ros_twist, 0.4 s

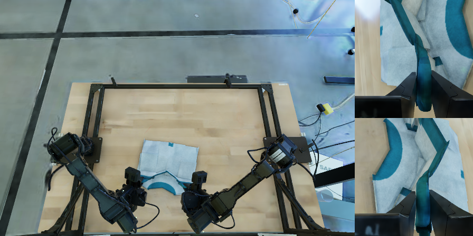R -180 -9 89, 51 55 -66, 83 -13 54, 12. L -155 185 82, 58 -42 -70, -72 14 -68, 12. Camera -298 38 1049, 41 -1 -91, -1 -100 1

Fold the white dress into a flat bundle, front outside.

right_twist: {linear: {x: -0.022, y: 0.007, z: -0.033}, angular: {x: 0.07, y: 0.06, z: -0.02}}
right_gripper: {position: 0.000}
left_twist: {linear: {x: -0.025, y: -0.001, z: -0.045}, angular: {x: -0.02, y: -0.05, z: -0.03}}
left_gripper: {position: 0.000}
